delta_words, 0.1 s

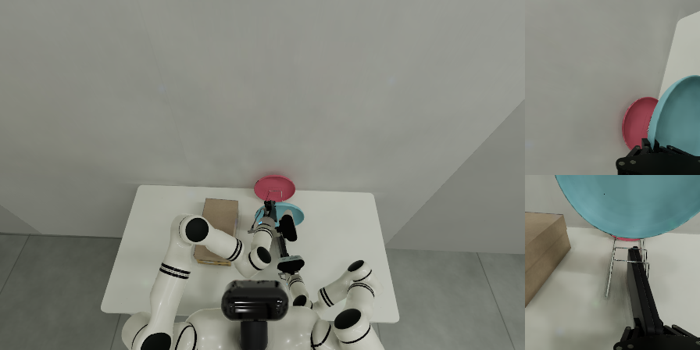R 119 1237 433, -12 66 75, 99 -1 16, 20. L 58 980 545, 19 51 84, 28 79 -55, 4. Camera 1300, 2 82 57, 100 -2 0

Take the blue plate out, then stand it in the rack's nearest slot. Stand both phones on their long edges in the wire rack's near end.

R left 17 down 2 away 31 cw 4 close 20 L right 0 close 4
